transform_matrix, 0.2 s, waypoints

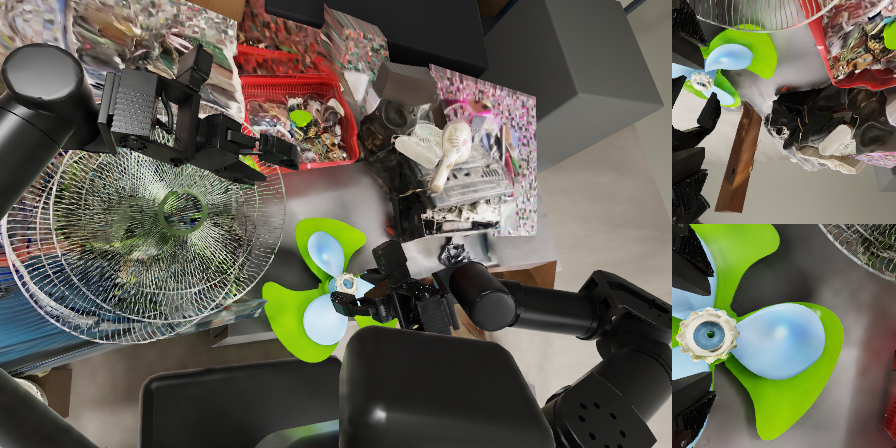R 275 -152 110, 38 20 -90, 45 -89 -1, 68. L 439 36 313, -6 -85 -53, -10 -52 85, 68. Camera 146 196 923, 29 -36 -88, -11 -93 35
right matrix: 0.807 0.448 0.385 0.275 0.401 -0.894 0.200 -0.152 0.434 -0.007 -0.901 0.110; gripper: 0.068
left matrix: 0.993 -0.097 -0.065 0.439 -0.106 -0.521 -0.847 0.036 0.049 0.848 -0.528 0.313; gripper: 0.068

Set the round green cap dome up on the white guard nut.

right matrix: 0.795 0.448 0.409 0.306 0.401 -0.894 0.199 -0.148 0.455 0.005 -0.891 0.162
left matrix: 0.993 -0.095 -0.066 0.439 -0.106 -0.521 -0.847 0.036 0.047 0.848 -0.527 0.313
